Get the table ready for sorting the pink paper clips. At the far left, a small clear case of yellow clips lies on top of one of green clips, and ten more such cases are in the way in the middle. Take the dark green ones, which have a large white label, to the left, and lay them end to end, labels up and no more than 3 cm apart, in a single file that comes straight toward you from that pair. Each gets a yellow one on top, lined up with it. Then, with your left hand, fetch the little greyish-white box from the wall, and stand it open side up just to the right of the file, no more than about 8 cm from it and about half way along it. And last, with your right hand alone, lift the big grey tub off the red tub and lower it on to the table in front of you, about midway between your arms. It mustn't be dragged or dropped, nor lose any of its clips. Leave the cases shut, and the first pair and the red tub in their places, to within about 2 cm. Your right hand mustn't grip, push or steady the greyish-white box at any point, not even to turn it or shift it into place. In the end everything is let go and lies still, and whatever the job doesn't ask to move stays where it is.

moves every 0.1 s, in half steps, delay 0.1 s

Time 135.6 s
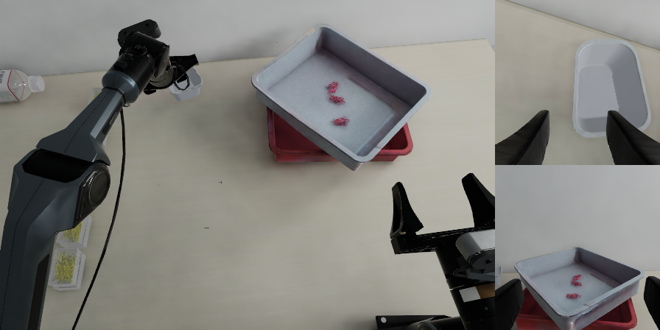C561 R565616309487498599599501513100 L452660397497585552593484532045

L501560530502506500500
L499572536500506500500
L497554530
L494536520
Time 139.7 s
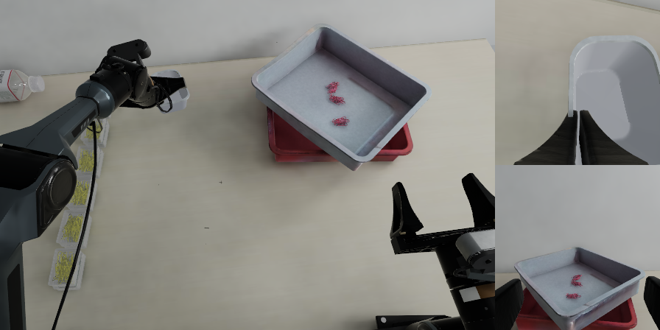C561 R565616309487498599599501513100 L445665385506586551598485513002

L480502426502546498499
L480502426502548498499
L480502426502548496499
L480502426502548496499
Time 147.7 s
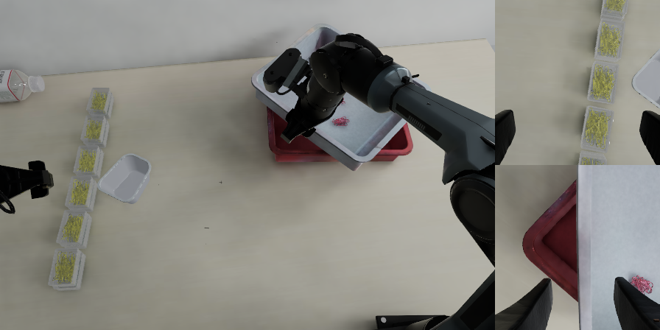C561 R528647357497596530566479572051 L402638320494590544599499515099

R499558516
R501550514
R501536510
R503528508
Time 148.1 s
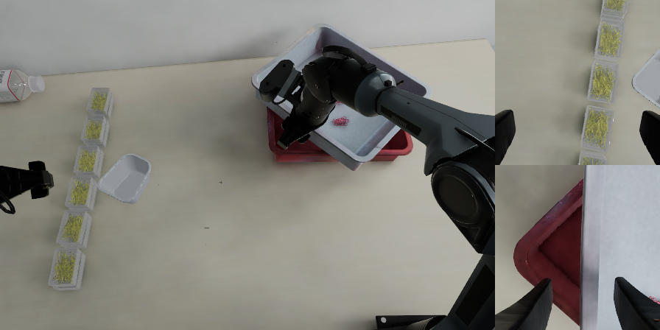C561 R527655359497596529565480573051 L402638320494590543599499515099

R504520504500502502491
R506516502500502502491
R506512501500500502484
R504510500500500502488
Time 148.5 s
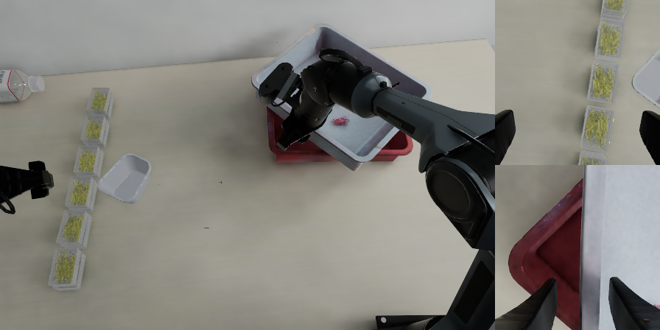C561 R527657360497596529565480573037 L402638320494590543599499515099

R504508500500502502494
R504508498
R504506498
R502506498
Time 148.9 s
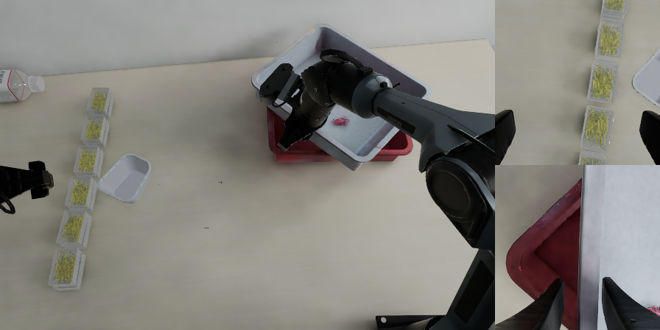C561 R528658360497596529565480574031 L402638320494590543599499515099

R500502498500502502469
R498500500500502502469
R500500500500500500484
R498500496500498500495
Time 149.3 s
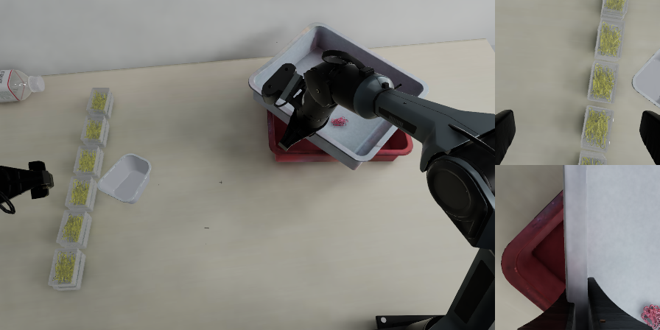C561 R528658360497595530566480572006 L402638320494590543599499515099

R498500496500498500495
R498500498500498500495
R498490498
R498482498
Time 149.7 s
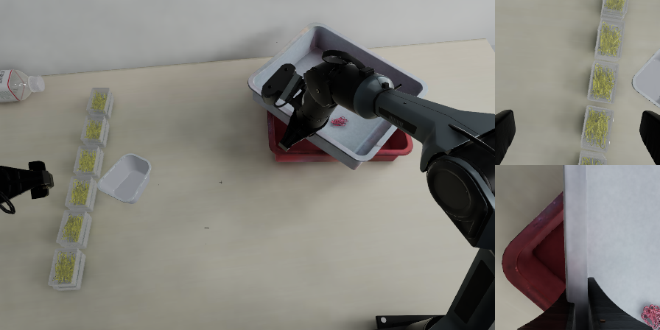C561 R528658360497596529565480573006 L402638320494590543599499515099

R500458498
R500434500
R500438502
R497448510
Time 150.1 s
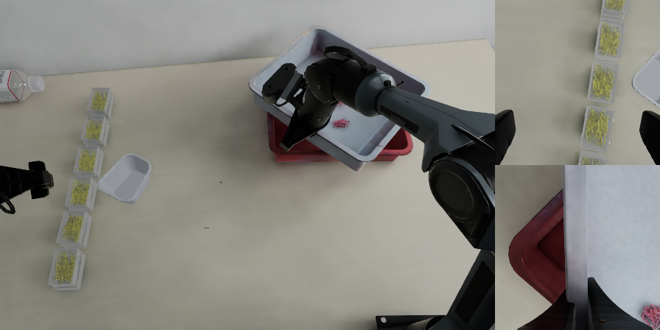C561 R529655358498597525566482573006 L402638320494590543599499515099

R495460514508500503495
R495466516508500503496
R495466516508500503496
R495468516510500503496
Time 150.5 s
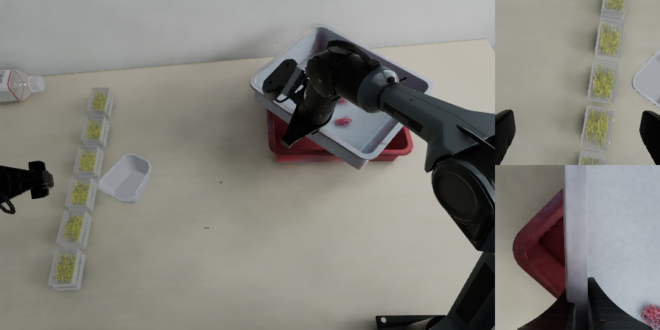C561 R529653358498597525566483573006 L402638320494590543599499515099

R495474514508498503495
R497482510
R499490506
R500496502
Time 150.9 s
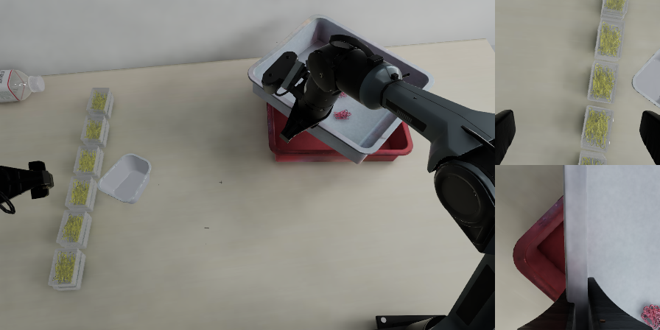C561 R528650359496596528566481573006 L402638320494590543599499515099

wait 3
R493500487
R486500475
R472502451
R462506433500498498496
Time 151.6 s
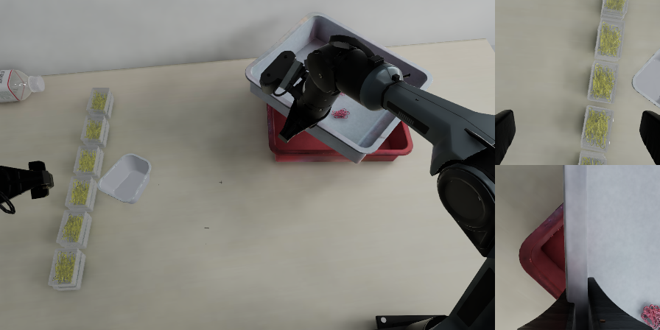C561 R526649356496596529565481574006 L402638320494590543599499515099

R460508428
R460508428500492498496
R460506428500490500496
R460506428500488500496
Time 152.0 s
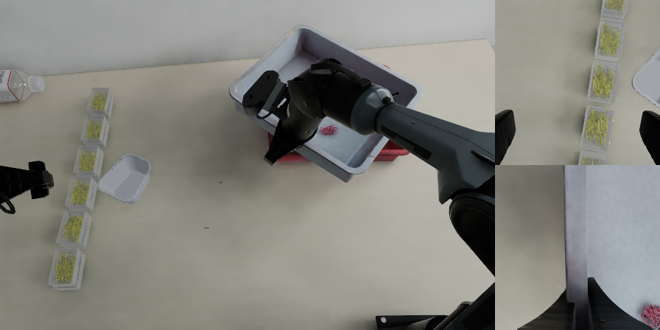C561 R518649344495596528561481577006 L402638320494590543599499515099

R460508426500486500496
R458508424500486498496
R460510424500486498495
R460510424500488498495
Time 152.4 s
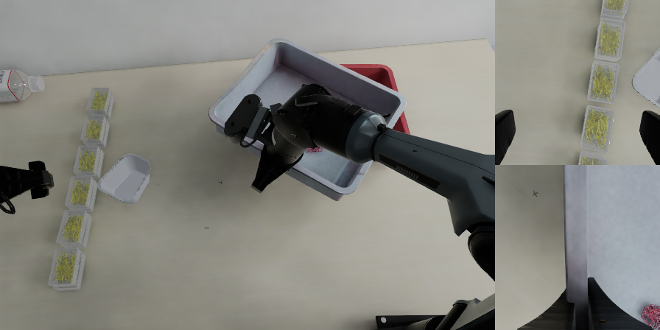C561 R510648332492596528554481582006 L402638320494590543599499515099

R460510424500488498495
R460508426500488498496
R460508426500488498496
R462510425500486498496
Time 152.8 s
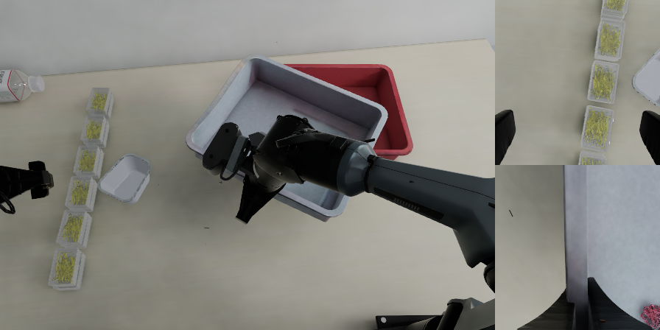C561 R502648320489596528547480586006 L402638320494590543599499515099

R464510425500486498495
R464512425500486498496
R464510425500488498496
R464510425500488496496
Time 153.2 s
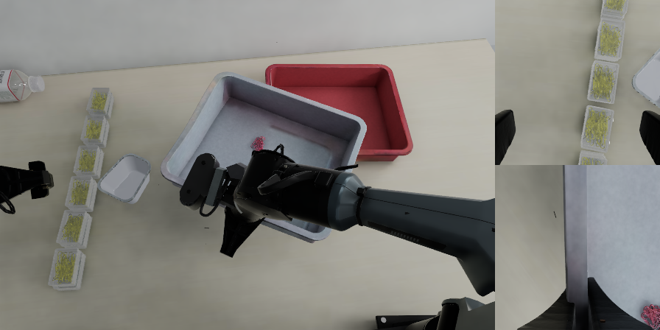C561 R495648307486595527539480590006 L402638320494590543599499515099

R464512425500488496496
R464512427501488494496
R464512429501490494496
R467532437501492494495
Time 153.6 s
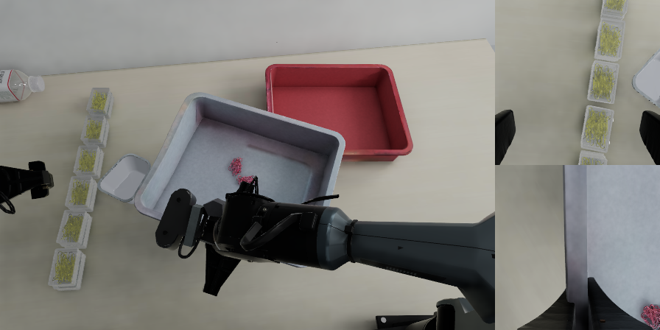C561 R487647294483595526531480593006 L402638320494590543599499515099

R473550443501496494496
R485576467501500494495
R495590486
R506596499501502494495
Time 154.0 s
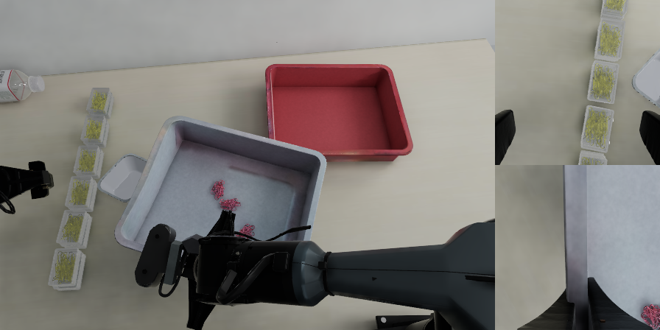C561 R482654286482595525528480594006 L402638320494590543599499515099

R512580501501502494495
R512568501501502494496
R510558501
R510554501501502494495
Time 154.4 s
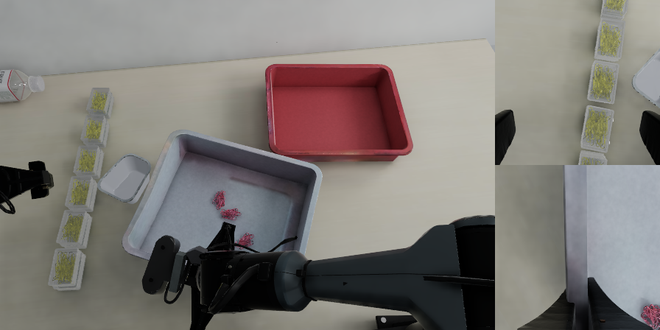C561 R482664287482595526529480594006 L402638320494590543599499515099

R514552501501500494496
R516546501501500494496
R516542501501500492495
R516540501501502492495
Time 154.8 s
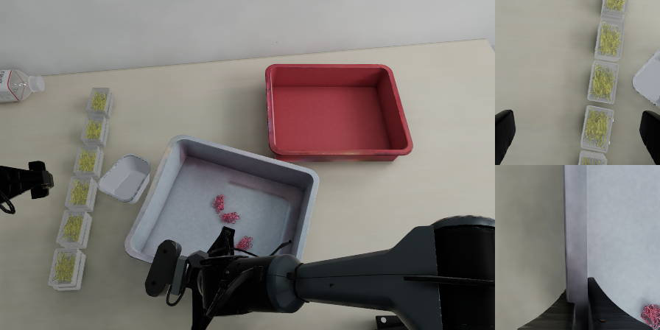C561 R482668287482595526529480594006 L402638320494590543599499515099

R516540501501502492496
R516536499501502494495
R516532499499502492495
R518530500499502492496
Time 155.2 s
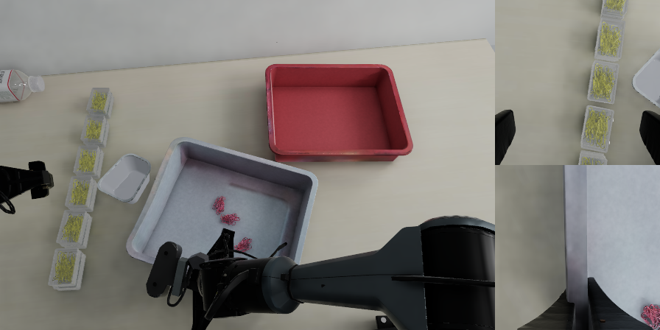C561 R482671287482595526529480593006 L402638320494590543599499515099

R518528500499500492540
R516524499499500494540
R516524497501502494530
R520524498499502492510
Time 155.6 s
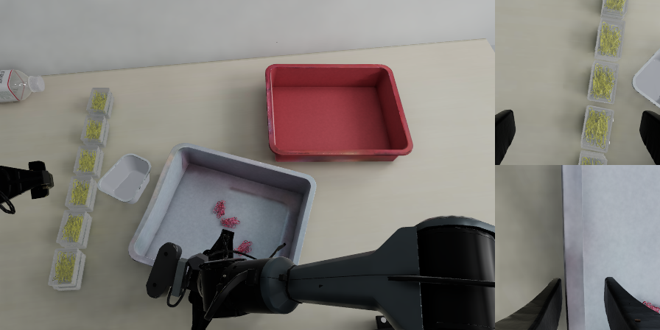C561 R481671287481595526529480594044 L402638320494590544599499515099

R520524498499502492500
R522524498499502492500
R520522498499502492500
R514518497499502494500
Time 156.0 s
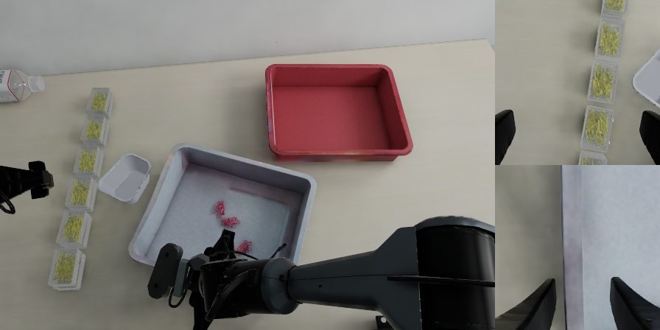C561 R483673287483595526528479594045 L402638320494590544599499515099

R508510499
R504504500
hold
hold
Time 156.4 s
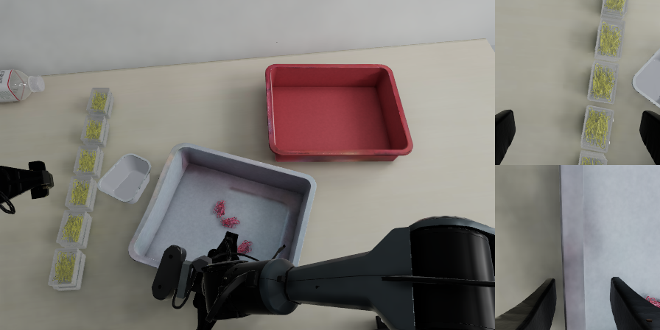C561 R484674287484595526528479594045 L402638320494590544599499515099

hold
R504478494
R509456489
R520424482
R526402474
R544410482500506500500
R559424491498508500500
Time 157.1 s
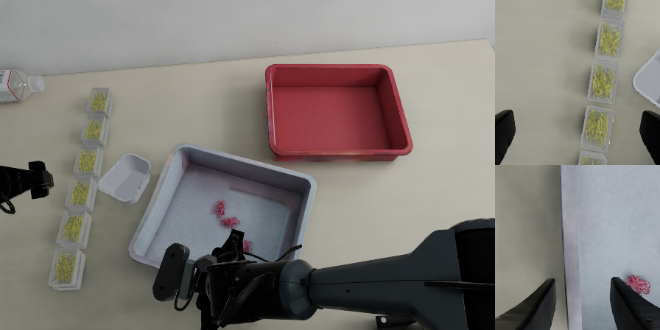C561 R488662284485595527529478593045 L402638320494590544599499515099

R574446502498512500509
R586464507498514500509
R589474514498514498505
R589476516498514500513
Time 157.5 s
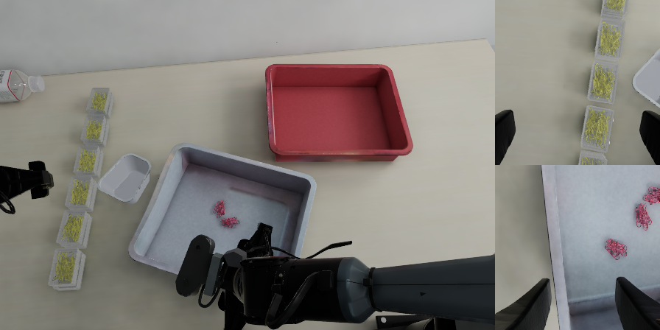C561 R500655285486595528535478591053 L402638320494590544599499515099

R589476518498516500512
R587478515498516500506
R589478516498514500512
R589478516498514500512
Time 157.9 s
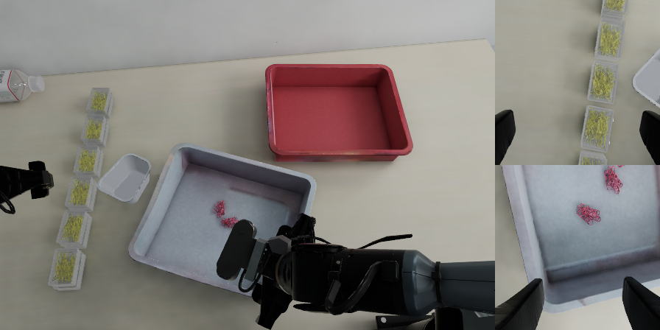C561 R514651288488595529543478588070 L402638320494590544599499515099

R589478516498512500506
R581480513498512500512
R569484510498510498512
R558486507498508498507
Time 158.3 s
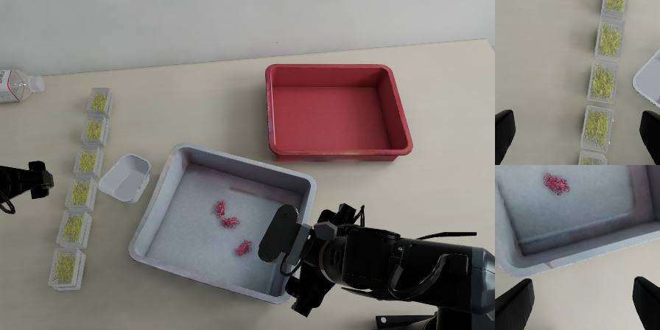C561 R527648291490595530549478584087 L402638320494590544599499515099

R540490501
R534492501498502500512
R530494501498502500512
R528494500498502500506
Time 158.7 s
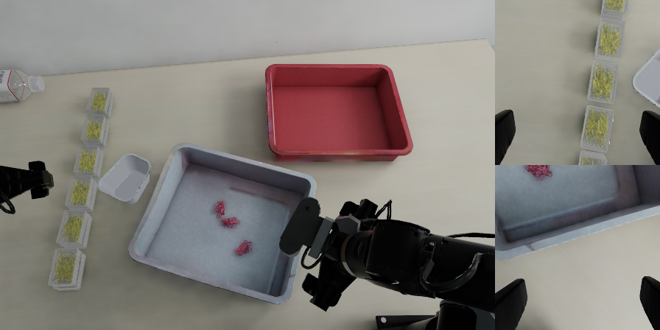C561 R532647292491595530551478583096 L402638320494590544599499515099

R524494500
R522494498
R522494498
R522494498
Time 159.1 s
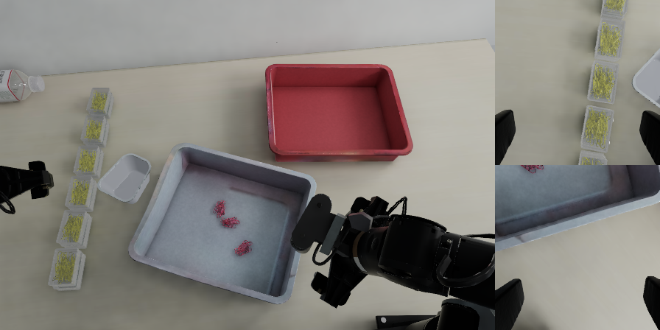C561 R536646293492595531552478583099 L402638320494590544599499515099

R520494498
R512496497
R506496497
R504498494
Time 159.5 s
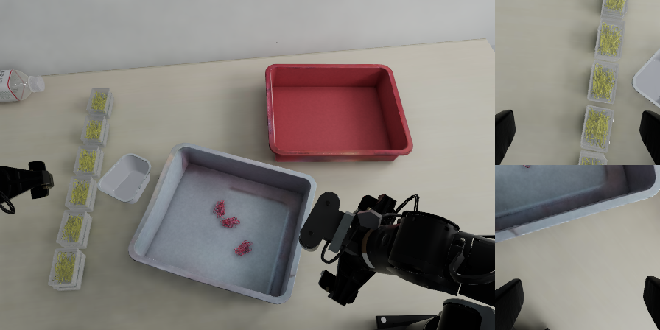C561 R538646293492595530551478583099 L402638320494590544599499515099

R504498494
R504498494
R502498494
R502498496
